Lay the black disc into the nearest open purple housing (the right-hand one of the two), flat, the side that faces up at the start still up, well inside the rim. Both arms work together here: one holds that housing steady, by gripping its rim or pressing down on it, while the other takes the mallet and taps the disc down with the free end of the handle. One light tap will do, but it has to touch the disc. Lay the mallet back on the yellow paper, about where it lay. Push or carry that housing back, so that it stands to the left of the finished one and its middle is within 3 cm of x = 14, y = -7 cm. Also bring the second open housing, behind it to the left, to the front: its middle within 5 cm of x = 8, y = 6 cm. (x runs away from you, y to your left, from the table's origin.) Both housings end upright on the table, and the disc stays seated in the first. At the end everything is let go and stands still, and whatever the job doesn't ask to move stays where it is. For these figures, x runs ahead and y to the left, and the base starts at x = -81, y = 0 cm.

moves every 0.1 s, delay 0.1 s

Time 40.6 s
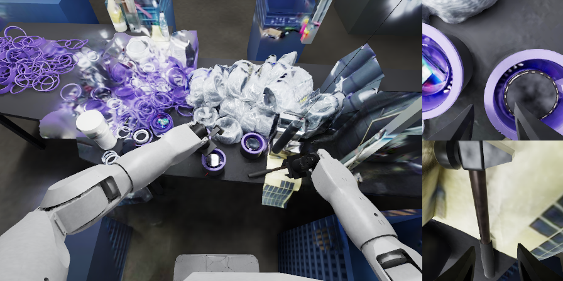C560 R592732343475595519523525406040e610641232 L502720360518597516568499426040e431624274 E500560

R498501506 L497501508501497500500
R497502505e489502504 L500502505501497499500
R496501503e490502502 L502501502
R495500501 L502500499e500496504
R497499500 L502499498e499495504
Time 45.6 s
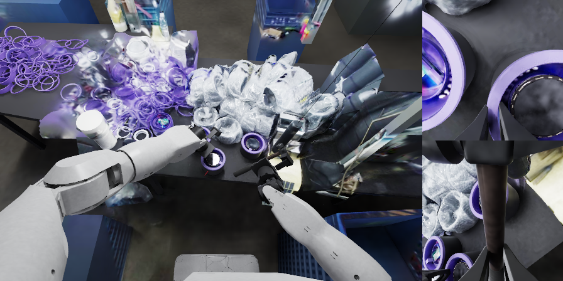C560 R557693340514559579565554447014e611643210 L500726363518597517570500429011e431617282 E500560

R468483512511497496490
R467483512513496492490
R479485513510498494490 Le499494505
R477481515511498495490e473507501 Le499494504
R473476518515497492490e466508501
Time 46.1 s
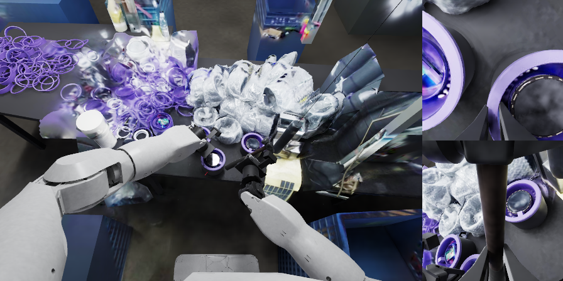C560 R544688344516544589575554460014e601646212 L500725363518597517570500428011e431616283 E500560

R474484511511498496490
R469487508510497496490
R474484512512497493490
R480482515512498494490e475503503
R483489514508499498490e472504499
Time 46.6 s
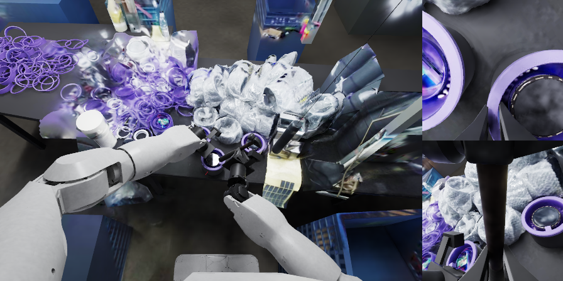C560 R533683350516524596583549474014e590649213 L500726363518597517570500429011e431615283 E500560

R483500507504499500490
R484506502
R490501504503499500490
R495496508504500500490e485501499
R494494508504500500490e483501499
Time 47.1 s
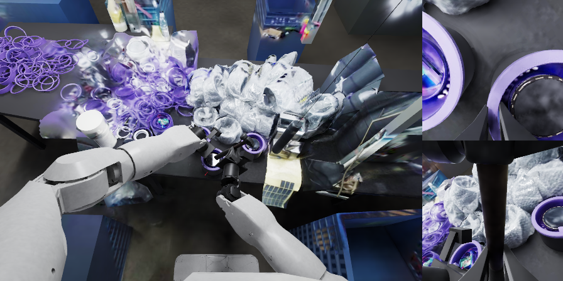C560 R528688351515522596584548476014e583650213 L500726363518597517570500428011e431615283 E500560

R490496504503500501490
R488499502503499501490
R491499503503499500490
R495495504
R497490505503499500490
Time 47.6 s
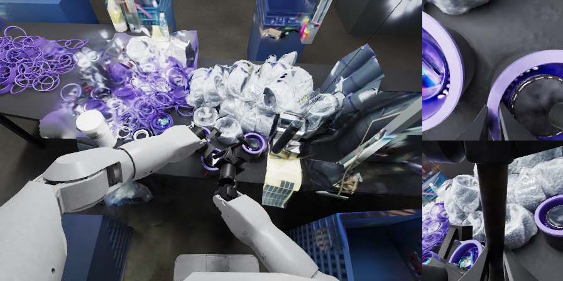C560 R526691351516522596584548476014e578650213 L500726363518597517570500428011e431615283 E500560

R497488505503499501490e494499499
R497489505503500501490e494499499
R497491503
R496492502
R498493503
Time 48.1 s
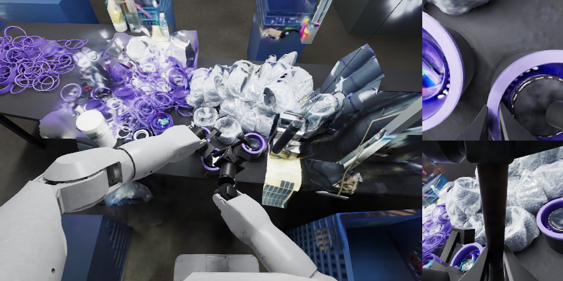C560 R525690351515520597584549477014e577650213 L500726363518597517570500428011e431615283 E500560

R499494503
R499495502
R500497501
R501498501
hold
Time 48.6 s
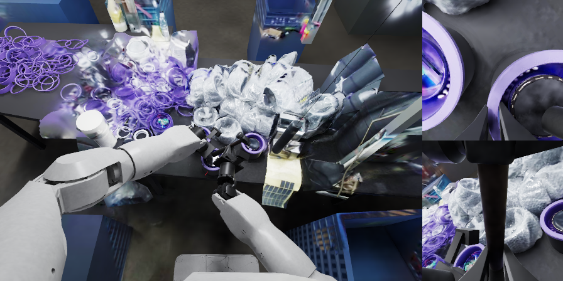C560 R525689352515519597584549477014e577651213 L500726363518597517570500428011e431615283 E500560

hold
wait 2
R500502500
R500505500
R500507500
R500507500
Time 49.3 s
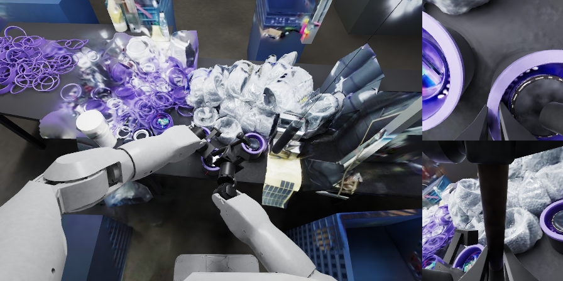C560 R525690352515519597584549477014e576651213 L500726363518597517570500428011e431615283 E500560

R499507500
R499506500
R499507500
R499507500
R499507500
